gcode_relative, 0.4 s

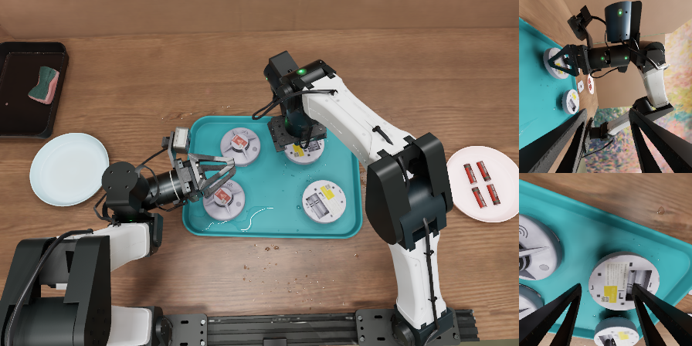R 399 -46 58, 1 0 -100, 27 -96 0, 67. L 292 91 188, 30 -95 0, -12 -4 99, 55. Camera 63 35 809, 33 0 -94, -3 -100 -1

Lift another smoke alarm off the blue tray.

T1 G91 G1 X0.0 Y0.1 Z-2.1 A-0.5 B-0.1 C0.0 S67.5
T2 G91 G1 X0.0 Y0.0 Z0.0 A0.0 B0.0 C0.0 S54.8
